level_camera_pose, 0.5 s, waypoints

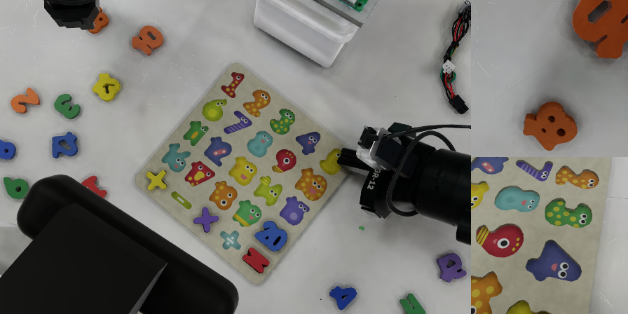R 158 807 143, -74 57 35, 42 0 91, 0. L -207 759 356, 1 100 0, 5 0 -100, 54. Camera 826, 0 98 18, 100 0 0
R540702286426557535542500591000 L448690339501600500505500400054

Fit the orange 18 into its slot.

R540702285426558534542500591000 L448703338500600500505500400055
